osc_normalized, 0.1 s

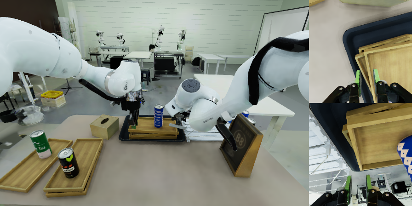R 651 -150 107, 61 -1 -79, 15 98 10, 27. L 562 94 96, 3 -1 -100, 99 -16 4, 28. Camera -85 -19 558, 90 1 -44, 2 -100 2

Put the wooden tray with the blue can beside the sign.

[0.019, 0.007, -0.018, -0.038, 0.004, 0.033, 0.43, 0.006, -0.016, -0.006, 0.005, 0.013, 0.047, 0.46]
